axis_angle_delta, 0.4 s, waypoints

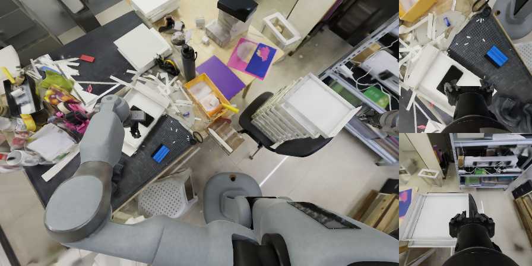R 449 -474 220, 36 -40 -85, -74 -67 0, 24. L 428 649 93, 6 7 -100, -100 -5 -7, 91. Camera 200 311 872, 25 0 -97, 1 -100 0

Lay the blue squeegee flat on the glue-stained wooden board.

right position: 0.0 0.0 0.0; rotation: -0.05 0.69 -0.72 0.1; gripper: 2.6
left position: -7.4 -4.4 0.7; rotation: -0.31 -0.07 0.95 25.3; gripper: 8.7
